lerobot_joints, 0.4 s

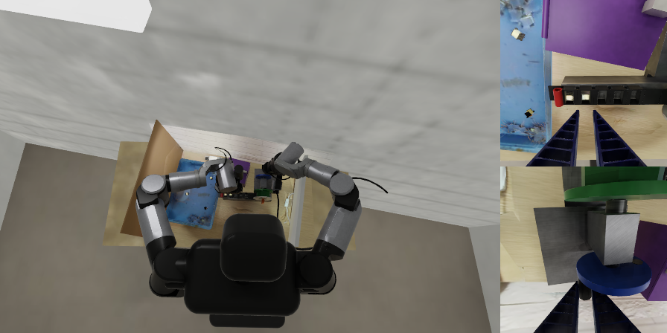R joints 94 -172 -86 -81 85 -52 -37, 433 -112 90, 0 17 -99, 2 99 17, 17. L joints -74 43 -75 -100 75 80 16, 325 80 100, 0 -1 -100, -2 -100 1, 20. Camera 66 -12 1362, 30 0 -95, 2 -100 1
{"right_j1.pos": 93.6, "right_j2.pos": -172.3, "right_j3.pos": -85.8, "right_j4.pos": -81.0, "right_j5.pos": 84.9, "right_j6.pos": -51.5, "right_j7.pos": -37.0, "right_grip.pos": 16, "left_j1.pos": -74.3, "left_j2.pos": 42.6, "left_j3.pos": -75.0, "left_j4.pos": -99.8, "left_j5.pos": 74.6, "left_j6.pos": 79.6, "left_j7.pos": 15.8, "left_grip.pos": 19}

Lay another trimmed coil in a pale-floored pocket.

{"right_j1.pos": 93.6, "right_j2.pos": -172.3, "right_j3.pos": -85.8, "right_j4.pos": -81.0, "right_j5.pos": 84.9, "right_j6.pos": -51.5, "right_j7.pos": -37.0, "right_grip.pos": 0, "left_j1.pos": -73.7, "left_j2.pos": 44.0, "left_j3.pos": -74.6, "left_j4.pos": -99.5, "left_j5.pos": 74.9, "left_j6.pos": 79.1, "left_j7.pos": 14.5, "left_grip.pos": 29}
